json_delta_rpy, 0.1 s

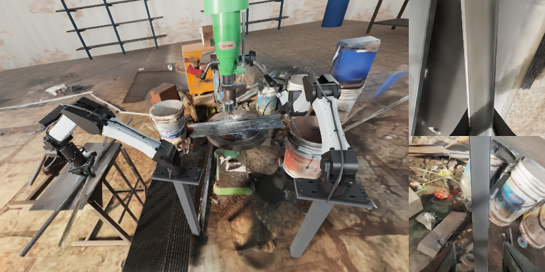R 647 -210 -9, 93 11 -36, 28 -84 46, 38. L -40 732 -35, -2 -8 -100, 45 -89 7, 13. Camera -418 -6 569, 75 25 -62, 23 -97 -12

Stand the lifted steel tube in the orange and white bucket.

{"right": {"position": {"x": -0.2, "y": 0.6, "z": 0.9}, "grip": 0.40}, "left": {"position": {"x": -0.1, "y": 0.6, "z": 0.4}, "rotation": {"roll": 0.2, "pitch": 0.1, "yaw": 0.0}, "grip": 0.00}}
